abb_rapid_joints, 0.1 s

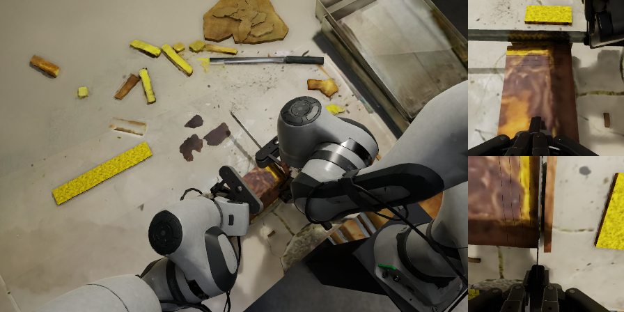R joints 59 -7 -41 -162 2 141 14, 267 -187 67, -28 0 -96, 6 -100 -2, 17. L joints 24 29 -60 -151 -13 183 73, 350 -57 59, 1 -49 -87, -100 -1 -1, 1. Camera 233 58 943, 24 -19 -95, -61 -79 0
T_ROB_R: MoveAbsJ [59.2,-7.2,-40.7,-162.3,1.6,141.1,14.0], vmax, fine, tool0;
T_ROB_R: g_MoveTo 17.2;
T_ROB_L: MoveAbsJ [24.0,29.3,-60.5,-151.3,-13.5,183.1,73.2], vmax, fine, tool0;
T_ROB_L: g_MoveTo 0.8;

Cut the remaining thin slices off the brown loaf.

T_ROB_R: MoveAbsJ [59.9,-5.1,-41.2,-162.3,3.7,142.4,11.3], vmax, fine, tool0;
T_ROB_R: g_MoveTo 0.0;
T_ROB_L: g_MoveTo 0.5;
